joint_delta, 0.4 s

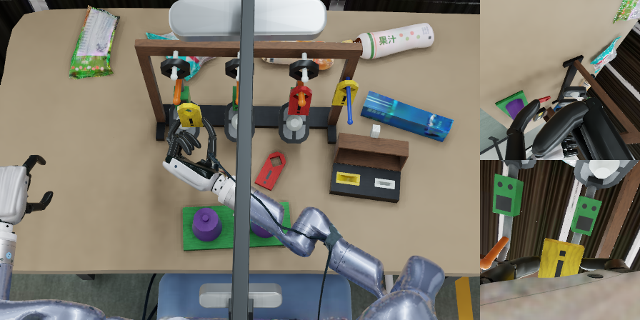R joints 32 -129 55 -84 28 -6 -295, 435 101 222, 100 -2 -1, 2 97 -24, 43, tips -12 89 135, -25 119 152, -27 73 96, -43 81 86, -57 79 69. L joints -11 -71 4 -90 80 96 3, 330 389 176, 50 -63 -59, 83 16 54, 54, tips 24 80 132, 44 123 147, 37 72 86, 53 78 76, 67 77 62. Camera -72 0 1278, 38 0 -93, 1 -100 0

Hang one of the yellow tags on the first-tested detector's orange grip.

R566499468522999441055482t500500500i500500500m500500500 L500500500500500500500504t500500500m500500500
